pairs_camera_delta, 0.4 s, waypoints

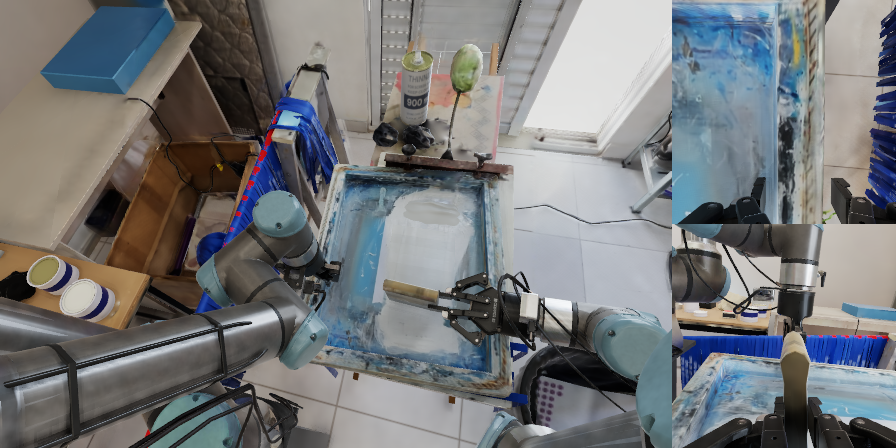R 192 148 682, -88 -7 46, 26 -90 35, 21. L -47 126 816, 13 47 87, -98 -8 20, 57. Camera 775, -13 -53 -84

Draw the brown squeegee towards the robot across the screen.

R: position x=-15 y=-5 z=-8 rotation rx=-22.1 ry=+5.7 rz=+9.0 grip=-21 | L: position x=+0 y=+0 z=+0 grip=-1
